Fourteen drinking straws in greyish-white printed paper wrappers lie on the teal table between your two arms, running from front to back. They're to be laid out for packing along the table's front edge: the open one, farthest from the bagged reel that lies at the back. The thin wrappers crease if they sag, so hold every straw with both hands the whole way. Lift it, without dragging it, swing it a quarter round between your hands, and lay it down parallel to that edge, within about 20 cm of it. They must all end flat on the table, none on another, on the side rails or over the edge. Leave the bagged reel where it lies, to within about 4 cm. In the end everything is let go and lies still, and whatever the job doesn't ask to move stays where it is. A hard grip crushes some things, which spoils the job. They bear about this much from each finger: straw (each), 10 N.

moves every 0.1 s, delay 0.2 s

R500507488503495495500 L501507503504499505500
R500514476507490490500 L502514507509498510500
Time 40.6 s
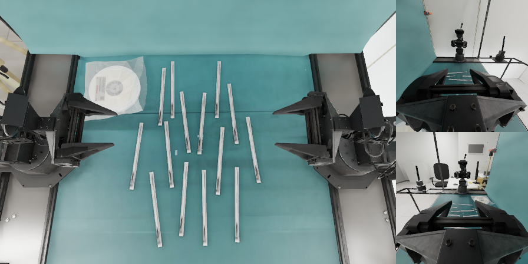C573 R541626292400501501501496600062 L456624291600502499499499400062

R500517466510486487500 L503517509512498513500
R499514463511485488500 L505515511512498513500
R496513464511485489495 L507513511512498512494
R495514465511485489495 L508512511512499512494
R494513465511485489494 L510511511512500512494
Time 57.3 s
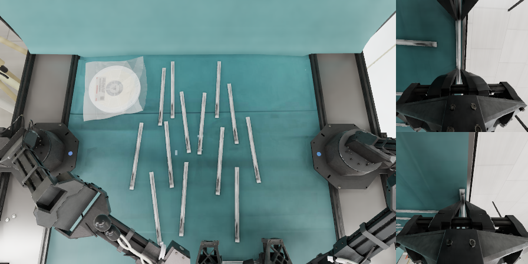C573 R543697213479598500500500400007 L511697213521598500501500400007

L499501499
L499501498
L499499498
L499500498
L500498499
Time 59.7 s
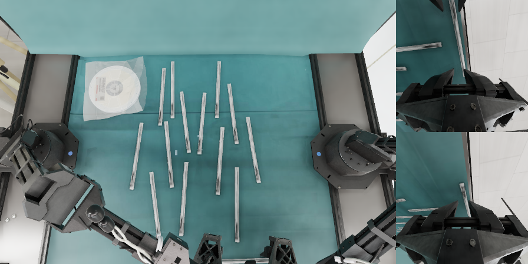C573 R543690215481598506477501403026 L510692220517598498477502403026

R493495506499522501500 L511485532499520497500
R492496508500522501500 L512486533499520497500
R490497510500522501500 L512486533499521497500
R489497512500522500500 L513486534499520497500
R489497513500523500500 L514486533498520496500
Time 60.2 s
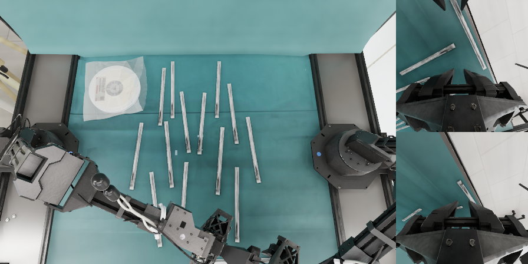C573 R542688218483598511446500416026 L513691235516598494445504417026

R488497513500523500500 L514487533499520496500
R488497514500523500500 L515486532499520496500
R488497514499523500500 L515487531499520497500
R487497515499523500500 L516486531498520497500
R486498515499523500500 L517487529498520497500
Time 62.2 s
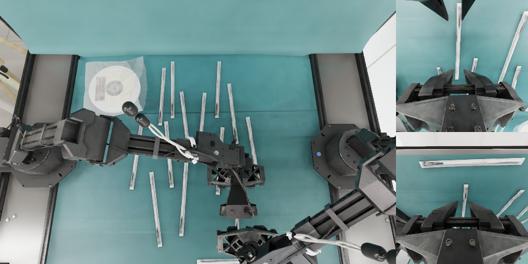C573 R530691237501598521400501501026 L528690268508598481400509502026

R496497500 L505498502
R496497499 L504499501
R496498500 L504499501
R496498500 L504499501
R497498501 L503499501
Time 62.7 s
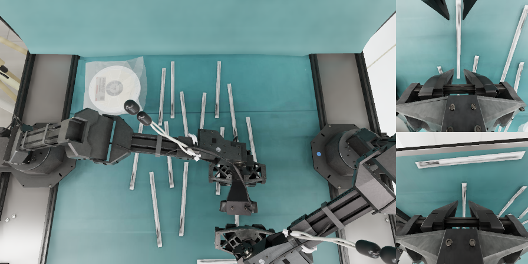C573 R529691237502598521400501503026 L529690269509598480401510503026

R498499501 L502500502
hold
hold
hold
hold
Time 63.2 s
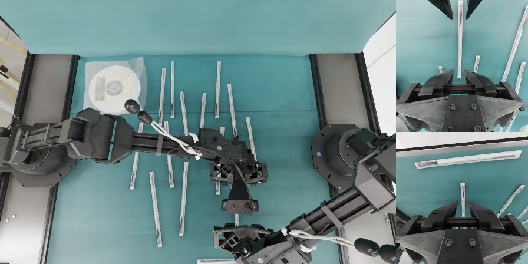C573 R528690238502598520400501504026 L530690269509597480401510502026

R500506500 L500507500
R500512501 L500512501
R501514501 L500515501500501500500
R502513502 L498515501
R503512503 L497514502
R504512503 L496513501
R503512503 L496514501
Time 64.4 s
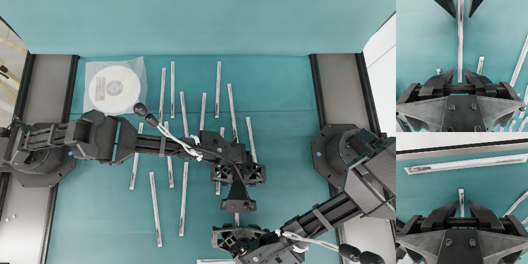C573 R528697237501598519400500505026 L531697269511597479401512504026

R503504504 L496505500
R503503503 L496505501
R503503503 L497503500
R503503502 L498502500
R502502502
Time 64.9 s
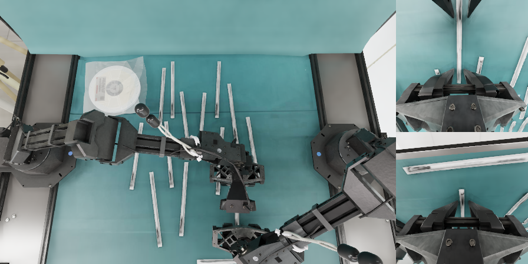C573 R528698237501598520400500505026 L530698269510597479401511503026

hold
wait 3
R501500500
R500499500500500500481 L499501501501500501481
R500499500500500500481 L498502500501500501481
R500499500500500500490 L499501500501500501490
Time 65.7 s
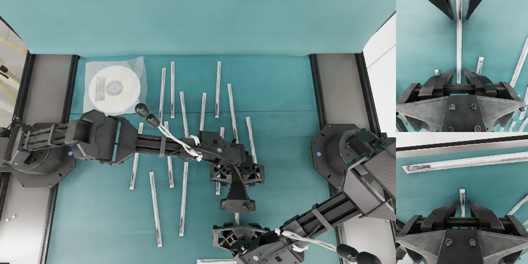C573 R528698238501598520400500504022 L530698270510597479401511503022

hold
hold
hold
hold
hold
hold
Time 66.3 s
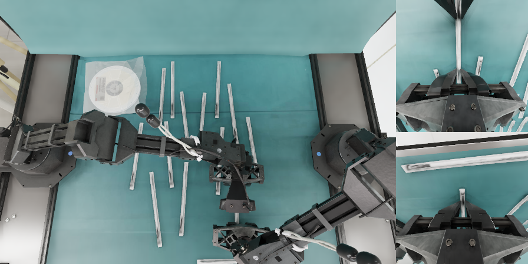C573 R528698238501598520400500504007 L530698270509598480401510504007

hold
R500485499 L501485499
R500469499 L501470499
R499471498 L501472499
R497481497 L502478499
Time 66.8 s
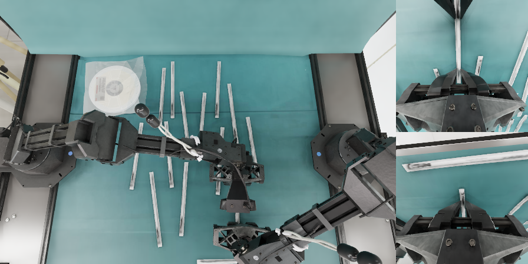C573 R529697239502598521400501505007 L530697270508598481400509503007

R497491496 L504481498499501497500
R496493496 L504482498499501496500
R496493497 L504482498499500496500
R496493496 L504483498499500497500
R496494497 L502488499
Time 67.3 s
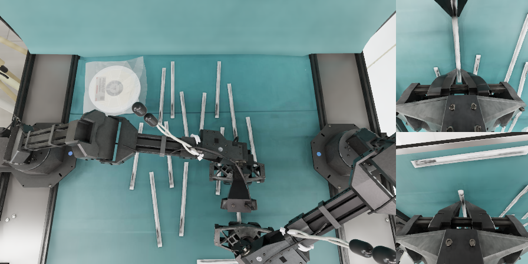C573 R529692239503598521400502506007 L529694270507598481400508503007

R497497498 L500496499
R498498498 L501496500
L501498501
hold
hold
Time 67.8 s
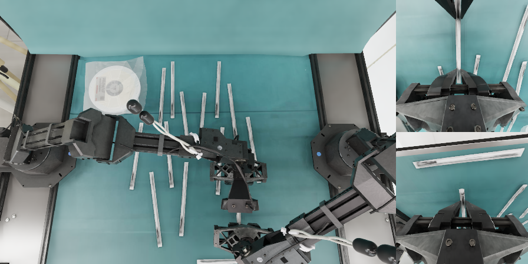C573 R528691238502598520400501505007 L530691270509598480400509503007

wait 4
R502498498500496500500 L498499498500497500500
R504496497500493500500 L496498496500493500500
R509494492501486500500 L490495492500486500500
R513493489501481500500 L487493488500480500500
R516496488501478500500 L486494485501478500500
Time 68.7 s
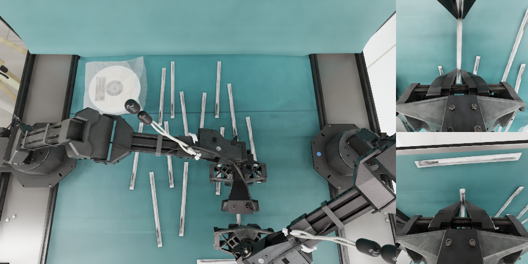C573 R528690237500598520400500499007 L529690269510597480401510498007

R516499488500477500500 L485499483501478500500
R515502489501477499500 L485502481500478501500
R514502491501478499500 L485503480500478501500
R514503492501478499500 L486503479500478501500
R513503491501478500500 L486503478501478500500
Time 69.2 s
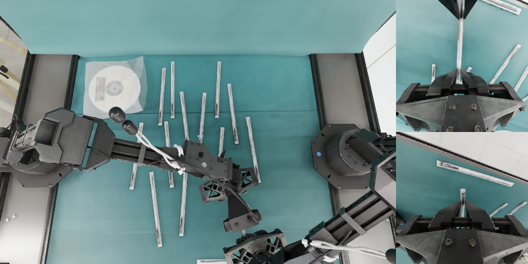C573 R534688230492598518407500462007 L523687260517597485408510461007

R513502492501478500500 L486503476501478500500
R513503492501478499500 L487503474501479500500
R512503494502478499500 L488503475501479501500
R510503495502478500500 L488504474501479501500
R509504496502478500500 L489503473501478500500
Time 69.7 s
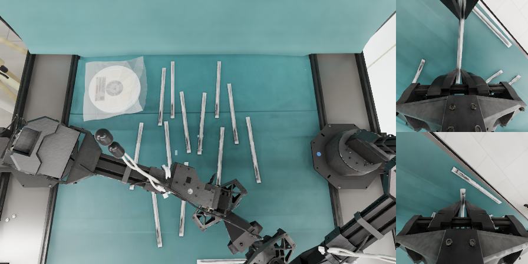C573 R538687225486598514426499433007 L518687249521597491428510431007

R509504496501478500500 L490503473501479500500
R508504498501478499500 L491503473501479500500
R508504498502478499500 L493503473501479500500
R508505499502478499500 L495506472502479501500
R507506500502479499500 L496510472502479501500
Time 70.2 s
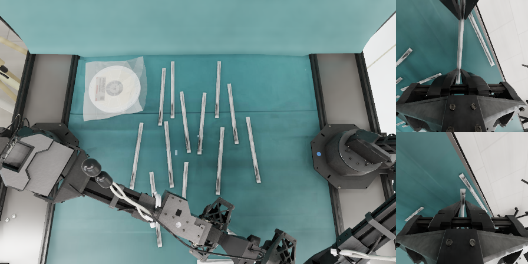C573 R540687221482598509451499413007 L514686238523597497453509412007

R505510502501479499500 L496519474503478501500
R504515503502479499500 L496523476502478501500
R503514505501487499500 L498522486503487502500
R503513506502489499500 L499520487503488502500
R503513507502488499500 L500521489503486502500
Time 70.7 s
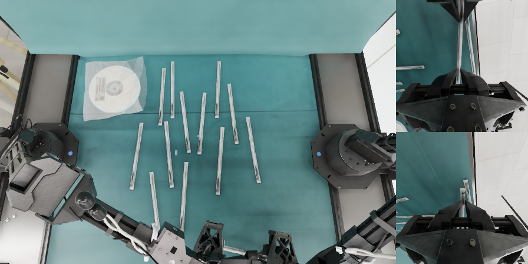C573 R542689218479598502484499401007 L511686225523597504484508402007

R501513507502488499500 L500520489503486501500
R501515508502493498500 L500522494503492501500
R501517508502498498500 L500523500502497501500
R502519509502501498500 L501525505502499501500
R502520510503501498500 L501524506
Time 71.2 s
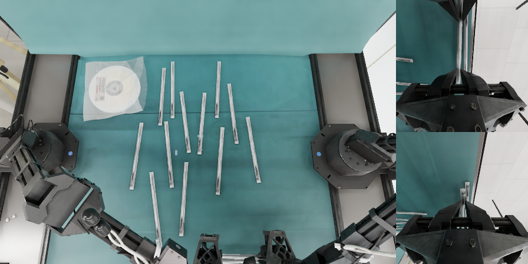C573 R542691217478598498501498400007 L511689219521597508500508400007

R501520510503501498500 L500525506503499502500
R501519510503502498500 L499527507503498502500
R501519511503502498500 L500525507503498502500
R502515510503501498500 L500522507503499501500
R502512510503501498500 L499520507503499502500
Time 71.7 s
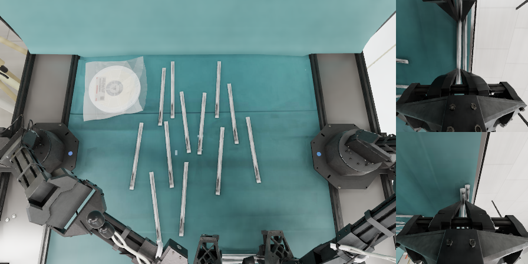C573 R543694217478598497501497400007 L511692218522597507500507400007

R501511510503502498500 L500517507503499501500
R501511510503502498500 L500517508503499502500
R501511510503501498500 L499517508503499502500
R502511510503502498500 L499517507503499502500
R502508508503501499500 L500512506
R502505505 L500508505
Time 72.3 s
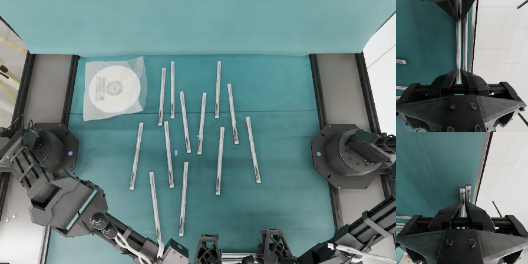C573 R542696218479598498501498400007 L511695219521597508500508400007

R502503502 L499505502
R502502501
hold
hold
hold
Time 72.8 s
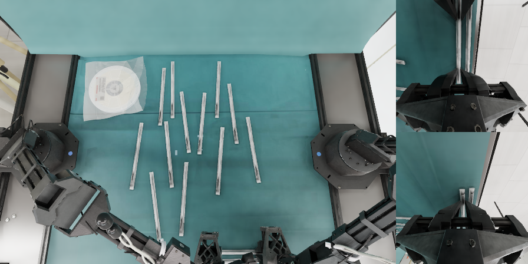C573 R543698220479598500500500400007 L511698220520597510501510400007

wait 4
R501500500500500499514 L499500500500501500514
R501500500500500499514 L500499500500500500514
R500500499499500500509 L500499499500500500509
hold
hold
L500499498
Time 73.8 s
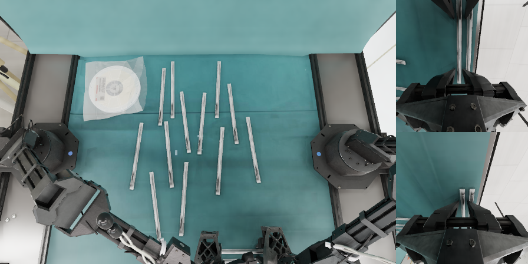C573 R543698220480598500499500400020 L511698221520597510501510401019

hold
R499488500 L500488498
R499477500 L500477498
R495470500499503500500 L499470503499504498506
R490469498498507501500 L497466506499507497506
R480477497497514501500 L488469513498514497500
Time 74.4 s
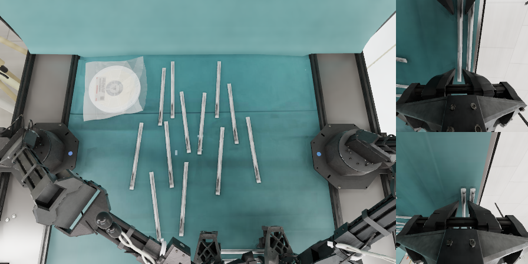C573 R544695221481598501500501400020 L510696221518598511501511401021

R472485498496519500500 L481476520497518497500
R465491501495522500500 L478483526496520496500
R463494503495522500500 L476487530496520497500
R461496504495523500500 L475488532496520497500
R459496504496523500500 L473490532497520497500
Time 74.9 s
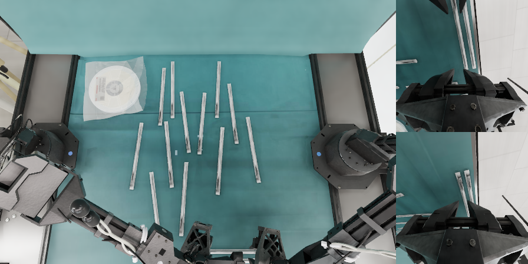C573 R533689221482598502475497403020 L501690228521598502473508404025

R457495504496522501500 L472490530497520498500
R455495505495522501500 L471491530497519498500
R468495503496515501500 L481492521497512498500
R468495504497515501500 L481494521497511499500
R464494503496516501500 L477495524498515499500
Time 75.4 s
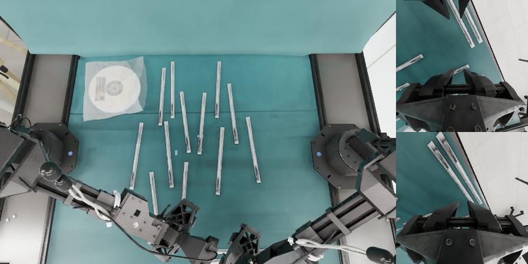C573 R517689224483598503446493416020 L490688240522597492446506416025

R469494503497514501500 L482495520498512499500
R466493507497515502500 L482495521498511499500
R462493506496517502500 L478497522497514500500
R467493504496514503500 L481497519498512500500
R465494507497515503500 L481498520498511500500
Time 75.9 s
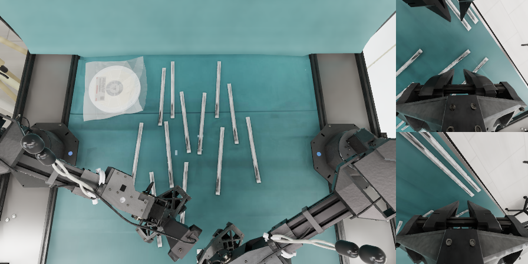C573 R504689226483598503430490429020 L481687248520597485427505431025

R461493506496517503500 L478500521498514500500
R467493505497514502500 L482500518498511500500
R465494507497515503500 L482503519498512501500
R461497507496518503500 L480505520498515501500
R468495505497514503500 L483505517498511501500
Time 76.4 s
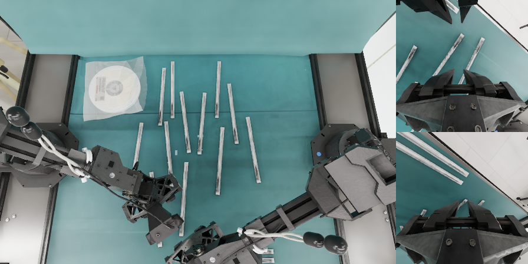C573 R492689229482598504418488445020 L475687254517597480416504446025

R469495507497514504500 L485505516498510501500
R470494505497514504500 L484506514498511502500
R471495504497513504500 L485506514499510502500
R477493504498509503500 L488505511499506502500
R480491504498509504500 L489504508499506502500
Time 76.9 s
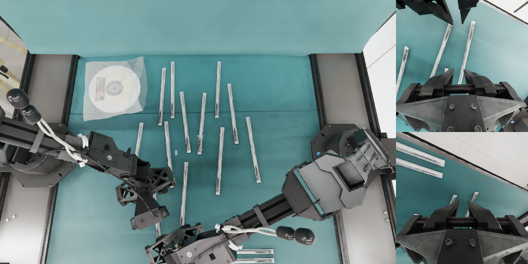C573 R479692231481598506407485465020 L468688261511596475406502467025

R482490503498509503500 L490503507499506502500
R482489503497508504500 L491503507499506502500
R484489503498507503500 L492503507499504501500
R485489503498506504500 L492503506499504501500
R486489502498506503500 L493503505499504501500
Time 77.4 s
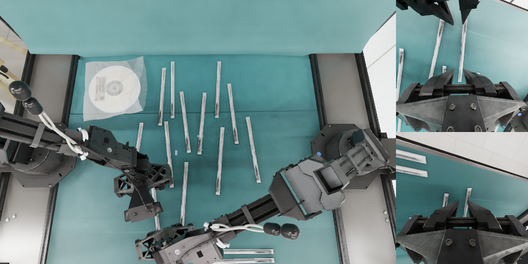C573 R474693233481598507405483475020 L466689263508596473403501476025

R485489502498506503500 L492503506499504502500
R486488502498506504500 L491504505500503502500
R489488502498504504500 L493503504
R492487501498502503500 L494503503
R493487500498502503500 L495503503
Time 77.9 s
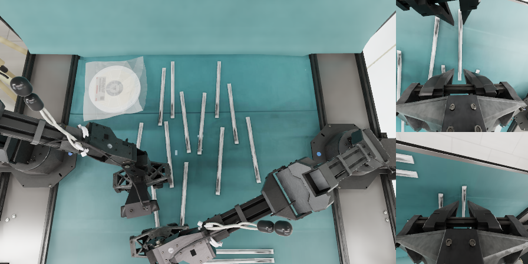C573 R471693234481598508403482481020 L465689265506596472402501482025

R493488500498502503500 L496502502
R494488499498501503500 L495503503
R494487500498502503500 L496502502
R495489500498501502500 L498501501
R496490500
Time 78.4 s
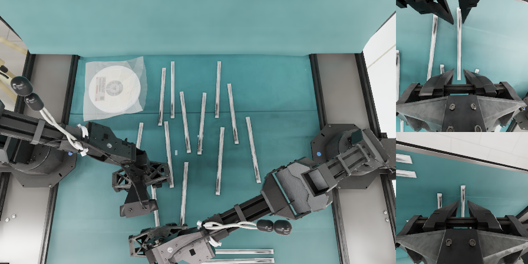C573 R470693234480598507403482482020 L464690265505596473402500482025

R497492500
R498493500
R499494500
R500496499
R500496499
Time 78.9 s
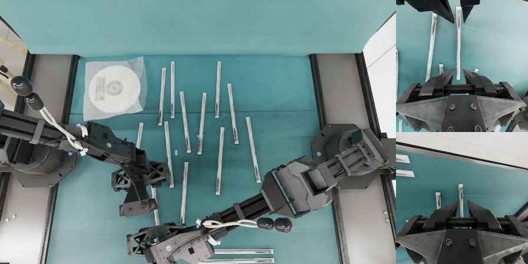C573 R469691234479598507403481483020 L464690265505596472402500482025

R500497499
hold
hold
hold
hold
hold
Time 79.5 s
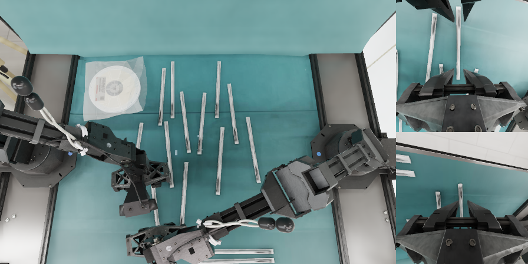C573 R469690234478597506404480483020 L464690265505596472402500482025

hold
R501506501 L501507501
R501511502 L500512501
R502514502501501500500 L500517502
R501510503 L499515502
R501510503 L499514502
R501511502 L498513501
R501512501 L497515501
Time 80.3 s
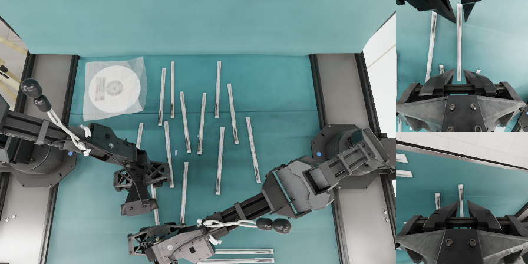C573 R469693234478597506404479483020 L465692265507596472402502482025

R501513501 L497515501
R501516502 L497515501
R503518501 L498514501
R503517501 L498511501
R503516503 L497509501
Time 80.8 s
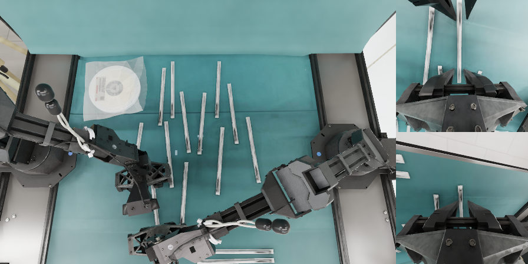C573 R469694234476597506404478483020 L465696265507596472402502482025

R504516502 L496507501
R503515503 L497506501
R504515503 L497506501
R504516502 L498506501
R503513502 L498505501
R502509502 L498503501
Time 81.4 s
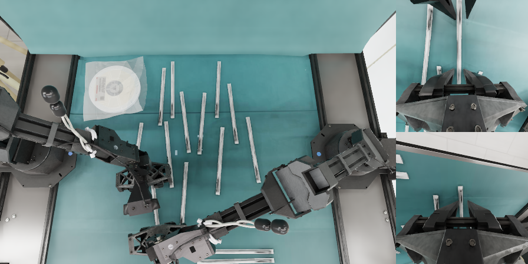C573 R469696234477597506404478483020 L464698266506596472402501482025

R502505501 L499502500
hold
hold
hold
hold
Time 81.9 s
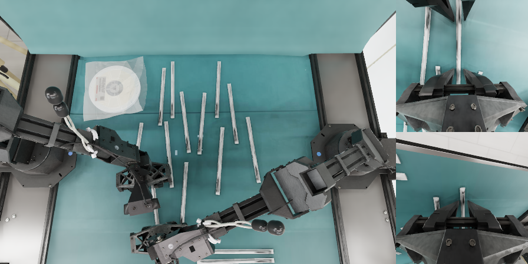C573 R469698234478597507404479483020 L464698266506596472402500482025

hold
hold
R500501500500500500491 L499500500
R500502501500500500491
R500502501500500500491 L500500500500501501482
R500501500500500500495 L500500500500501501482
L500499500500501500490
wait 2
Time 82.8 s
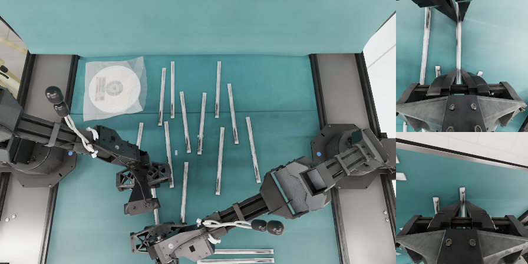C573 R469698234478597507404479483007 L464698266505596472402500482007

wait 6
R500485500 L501485499
R500470500 L501470500
R499471499 L503472499
R498476497 L505481499
R496479497498500503500 L505490499
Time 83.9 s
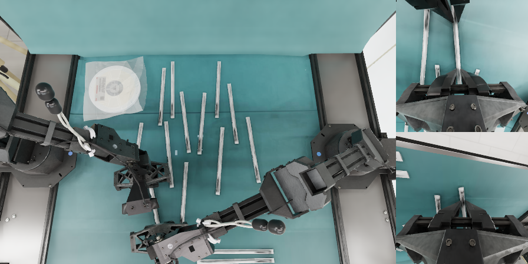C573 R470696235480598508403482483008 L463693266503596473401498483007

R495479496498500503500 L505492499
R495479496498500503500 L506492499
R495479496498499504500 L506492499
R496483497499499503500 L504494499
R497488498 L503497499
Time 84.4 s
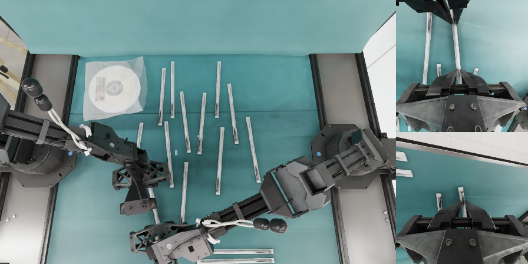C573 R470694235480598507403482484008 L463692266503596473401499484007

R500495498 L502498499
R500498499
R499497499
hold
hold
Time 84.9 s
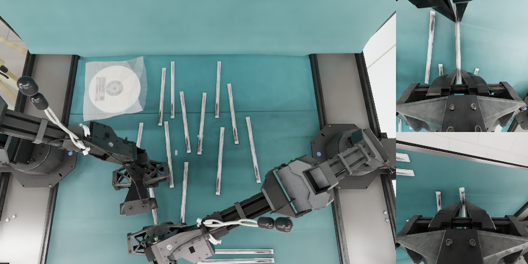C573 R469691235479598507403480484007 L464691266504596472401500483007

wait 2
R502498498500497500500 L499498498500496500500
R504498496500494500500 L497497496500493500500
R508495492499487500500 L492494488500487500500
R511493490500481500500 L486494482500482501500
R513497487500478500500 L483497477500479501500
R512500487500478499500 L482501475500479501500
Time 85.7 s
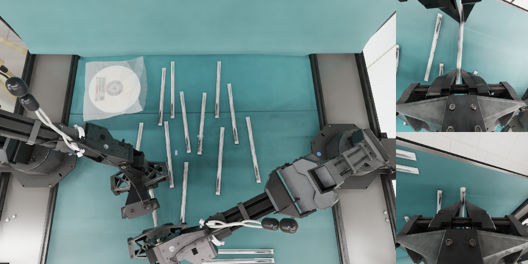C573 R471688232477597504407479469007 L463688262510596473406500466007

R512503488500478499500 L484503474501480500500
R512503489500479499500 L485504473501480500500
R510503490500480499500 L486504473501481500500
R509505491500481499500 L487504474501483500500
R508504493500482499500 L488503475502484500500
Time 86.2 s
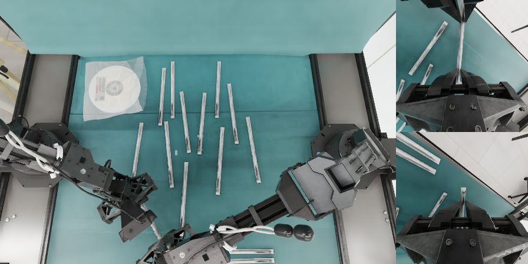C573 R476687225477597496422479441007 L458687252518596476422499437007

R507504494500483499500 L490503475502485500500
R507504494500484499500 L492503475502485499500
R508504493500484499500 L494503474502486499500
R507505493500483499500 L495503472502485499500
R507505494500482498500 L496504472502485500500
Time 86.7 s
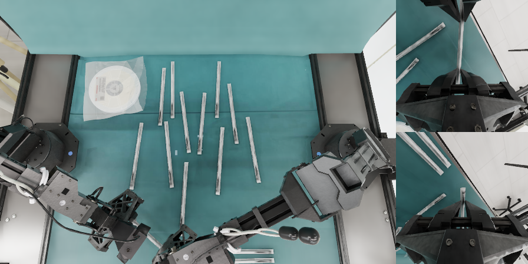C573 R479687220479597489446479419007 L453687239524596483447498415007

R506505494500481498500 L496505471502483500500
R505505494500480498500 L497505470502482500500
R504509494500479499500 L497509470503481500500
R504516494500479498500 L498513470503482499500
R503518498500487498500 L500512482503489499500
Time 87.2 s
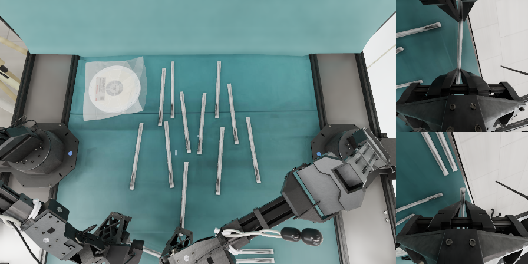C573 R481686216483597484472479406007 L451687226527596489474496404007

R502521501500489497500 L500513486503490500500
R502523501501488497500 L500513486503489500500
R502524501501488497500 L500513486503488500500
R502521502501493497500 L501511491503493500500
R502522503501497497500 L502512497503498500500
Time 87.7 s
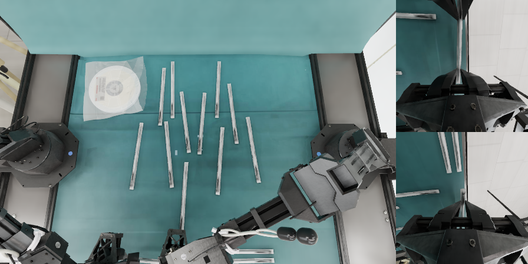C573 R481688214487597480498479402007 L450690216529596497499497400007

R502525504501500496500 L502514501
R502526504501501497500 L501514502
R502525503500501497500 L501514502
R503525504500501497500 L501514503
R503528505501501496500 L502515505
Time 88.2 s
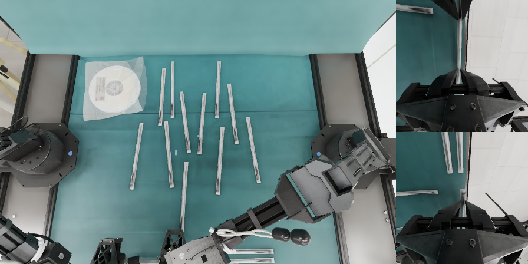C573 R481690213487597479501479402007 L450693214528596498502497400007

R504528506502501496500 L501514506
R503524507502501497500 L501511506
R502520507501501497500 L501509506503501500500
R502519507501501497500 L501508507503501500500
R503519506502501497500 L500508507503501500500
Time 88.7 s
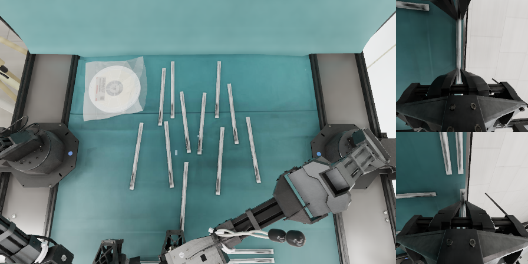C573 R481693213488597478501478402007 L450696213529596497502497400007

R503518506501501497500 L501507507503501500500
R503519507502501497500 L501507507503502500500
R502514506501501497500 L500505506
R502510505 L500504505
R501505503 L500503504
